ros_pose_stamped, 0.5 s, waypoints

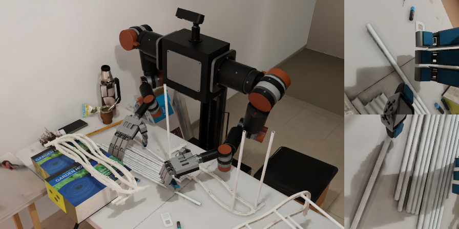R 341 -136 37, -23 -6 -97, -91 38 19, 142, tips -102 -34 149, -166 -203 125, -135 -219 125, -104 -235 124. L 427 235 89, 2 6 -100, 100 3 2, 14, tips -100 71 132, -86 95 121, -61 110 119, -33 122 111. Camera 1417 1106 1380, -62 -55 -56, -67 75 0
right_pose: {position: {x: 0.3411, y: -0.1360, z: 0.0367}, orientation: {x: 0.556, y: -0.822, z: -0.042, w: 0.113}}
right_gripper: {position: 0.1416}
right_thumb: {thumb_x: -0.1021, thumb_y: -0.0344, thumb_z: 0.1493}
right_index: {index_x: -0.1658, index_y: -0.2029, index_z: 0.1251}
right_middle: {middle_x: -0.1347, middle_y: -0.2189, middle_z: 0.1249}
right_ring: {ring_x: -0.1044, ring_y: -0.2355, ring_z: 0.1237}
left_pose: {position: {x: 0.4268, y: 0.2348, z: 0.0889}, orientation: {x: -0.695, y: -0.719, z: -0.027, w: 0.013}}
left_gripper: {position: 0.0140}
left_thumb: {thumb_x: -0.0997, thumb_y: 0.0711, thumb_z: 0.1319}
left_index: {index_x: -0.0864, index_y: 0.0948, index_z: 0.1215}
left_middle: {middle_x: -0.0606, middle_y: 0.1098, middle_z: 0.1192}
left_ring: {ring_x: -0.0333, ring_y: 0.1216, ring_z: 0.1107}

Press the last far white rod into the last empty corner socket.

right_pose: {position: {x: 0.3385, y: -0.0775, z: 0.0382}, orientation: {x: 0.592, y: -0.797, z: -0.035, w: 0.116}}
right_gripper: {position: 0.1418}
right_thumb: {thumb_x: -0.1018, thumb_y: -0.0345, thumb_z: 0.1492}
right_middle: {middle_x: -0.1348, middle_y: -0.2191, middle_z: 0.1247}
right_ring: {ring_x: -0.1047, ring_y: -0.2359, ring_z: 0.1234}
left_pose: {position: {x: 0.4272, y: 0.2347, z: 0.0894}, orientation: {x: -0.695, y: -0.718, z: -0.028, w: 0.013}}
left_gripper: {position: 0.0146}
left_thumb: {thumb_x: -0.0991, thumb_y: 0.0712, thumb_z: 0.1318}
left_index: {index_x: -0.0866, index_y: 0.0950, index_z: 0.1217}
left_middle: {middle_x: -0.0605, middle_y: 0.1097, middle_z: 0.1191}
left_ring: {ring_x: -0.0331, ring_y: 0.1212, ring_z: 0.1103}
